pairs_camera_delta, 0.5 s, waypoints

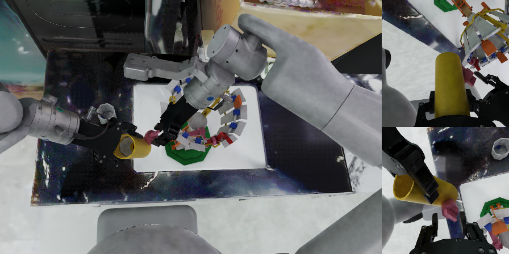R -68 13 629, -57 51 64, 5 -76 65, 35. L -129 41 597, 59 29 76, 44 -90 0, 50. Camera 881, 15 -30 -94

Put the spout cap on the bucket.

R: position x=+107 y=-19 z=+21 rotation rx=+6.0 ry=-3.1 rz=+12.8 grip=+1 | L: position x=+12 y=-11 z=-14 rotation rx=-0.6 ry=-1.9 rz=-3.6 grip=-41
